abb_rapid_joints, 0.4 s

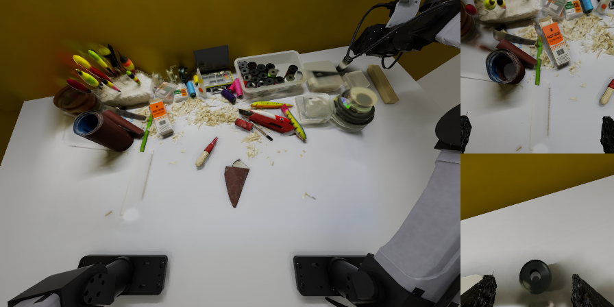R joints -20 150 134 -24 -10 -8, 657 -453 97, 77 -9 -63, -13 -99 -1, 55. L joints 12 76 98 -83 6 10, 275 293 319, 48 0 -88, 0 -100 0, 94. Camera 158 0 396, 34 0 -94, 0 -100 0
T_ROB_R: MoveAbsJ [-19.9,150.2,134.3,-23.9,-10.0,-7.9], vmax, fine, tool0;
T_ROB_R: g_MoveTo 55.2;
T_ROB_L: MoveAbsJ [12.2,76.2,98.0,-83.2,6.3,10.0], vmax, fine, tool0;
T_ROB_L: g_MoveTo 94.0;

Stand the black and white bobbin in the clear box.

T_ROB_R: MoveAbsJ [-19.8,156.0,137.4,-20.3,-10.4,-7.8], vmax, fine, tool0;
T_ROB_R: g_MoveTo 56.1;
